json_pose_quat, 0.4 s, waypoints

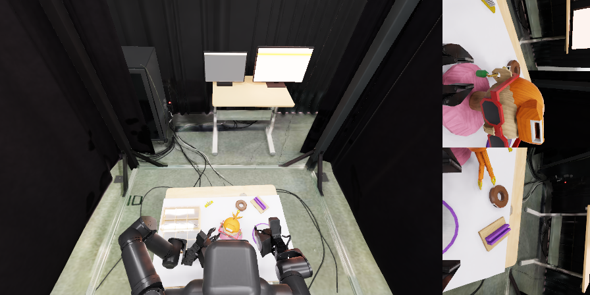R 364 -237 151, 82 8 -57, 12 -99 3, 105. L 360 28 59, 69 -65 -32, -68 -73 0, 30. Camera -42 38 1211, 68 -4 -73, -3 -100 2
{"right": {"position": [0.364, -0.237, 0.151], "rotation": [0.016, -0.884, -0.057, -0.464], "gripper": 0.105}, "left": {"position": [0.360, 0.028, 0.059], "rotation": [0.213, 0.756, -0.300, 0.541], "gripper": 0.030}}

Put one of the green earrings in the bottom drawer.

{"left": {"position": [0.388, 0.001, 0.046], "rotation": [0.212, 0.756, -0.300, 0.541], "gripper": 0.028}}
